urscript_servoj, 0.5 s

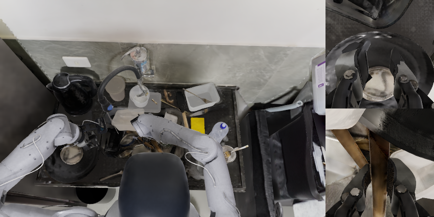R joints 9 -97 -30 -60 24 28 65, 433 41 -55, 3 -6 -100, 59 -80 7, 21. L joints 103 22 -108 -116 -7 -35 -58, 350 304 134, 9 -23 -97, -92 -40 1, 24. Camera 59 -27 1173, 42 1 -91, 3 -100 0
servoj([0.1552, -1.6908, -0.5319, -1.0492, 0.4105, 0.4820, 1.1393]) # right
rq_move(210) # right
servoj([1.7970, 0.3904, -1.8816, -2.0195, -0.1288, -0.6074, -1.0050]) # left
rq_move(204) # left

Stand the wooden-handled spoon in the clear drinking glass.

servoj([0.2852, -1.6488, -0.5428, -1.1934, 0.4814, 0.5131, 1.3886]) # right
rq_move(255) # right
rq_move(202) # left
